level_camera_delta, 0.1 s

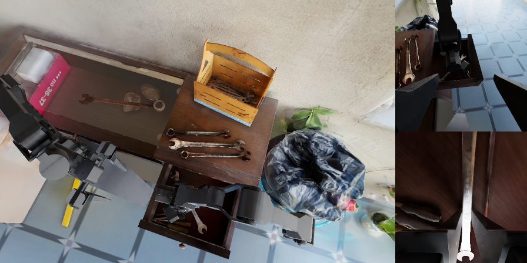R -28 1011 86, 3 100 -1, 88 -2 48, 11. L -232 704 117, 70 65 -31, -41 1 -91, 86. Camera 881, 0 93 37, 100 0 0

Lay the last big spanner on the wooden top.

R500498500500500500489 L500500500500500500500
